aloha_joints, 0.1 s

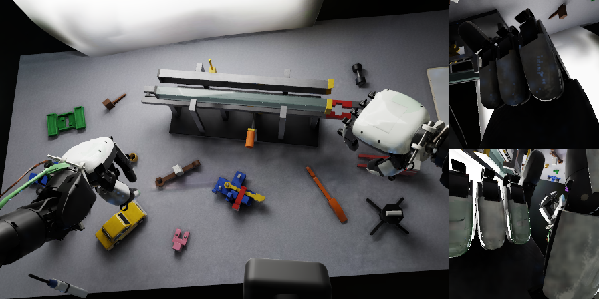R joints -26 -29 41 -63 17 0, 343 -138 168, -45 54 -71, -73 -69 -5, 29, tips 48 100 69, 50 47 74, 23 76 8, 36 74 -7, 49 74 -22. L joints 64 -15 30 -59 -24 59, 271 286 140, 7 -73 -68, 87 37 -31, 19, tips 27 -102 63, 26 -56 65, 13 -81 3, 28 -79 -10, 44 -78 -23. Camera 142 22 852, 28 12 -95, 7 -99 -11
[1.111, -0.258, 0.517, -1.034, -0.413, 1.026, 0.20, 0.027, -0.102, 0.063, 0.026, -0.056, 0.065, 0.013, -0.081, 0.003, 0.028, -0.079, -0.010, 0.044, -0.078, -0.023, -0.462, -0.498, 0.720, -1.107, 0.295, -0.002, 0.31, 0.048, 0.100, 0.069, 0.050, 0.047, 0.074, 0.023, 0.076, 0.008, 0.036, 0.074, -0.007, 0.049, 0.074, -0.022]

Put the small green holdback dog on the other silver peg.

[1.133, -0.273, 0.499, -0.969, -0.513, 1.115, 0.26, 0.027, -0.102, 0.063, 0.026, -0.057, 0.065, 0.013, -0.081, 0.003, 0.028, -0.079, -0.010, 0.044, -0.078, -0.023, -0.462, -0.498, 0.720, -1.107, 0.295, -0.002, 0.37, 0.048, 0.099, 0.069, 0.050, 0.047, 0.074, 0.023, 0.076, 0.008, 0.036, 0.074, -0.007, 0.049, 0.074, -0.022]
